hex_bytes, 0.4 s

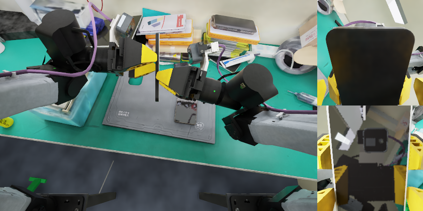R 8 316 226, -97 -13 23, 0 87 49, 71. L -14 298 257, 100 2 -3, 1 -88 -47, 92. Camera 566, 0 90 44, 100 0 0

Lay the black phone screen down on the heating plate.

80D7E78058148107F16467F77FA82480C7FC7FF014
